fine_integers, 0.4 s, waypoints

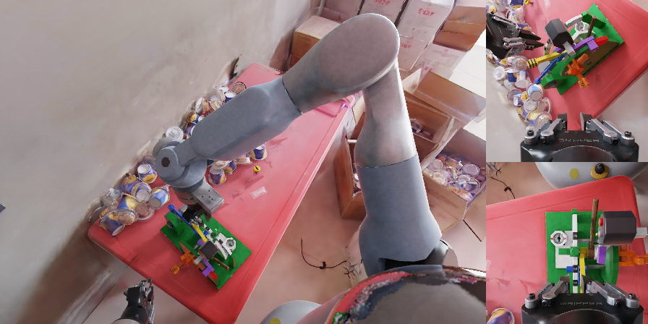R 426 -151 179, -1 -4 -100, 14 99 -5, 17. L 411 53 238, 46 -45 -77, -54 54 -64, 21. Camera 149 61 906, 34 -50 -80, -82 -57 0
42597,-15136,17887,-2244,-31221,718,1750,41072,5314,23818,-10490,25177,-9167,2068

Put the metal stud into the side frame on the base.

42759,-15040,18385,-2244,-31256,693,1787,41072,5304,23824,-10487,25172,-9189,2135
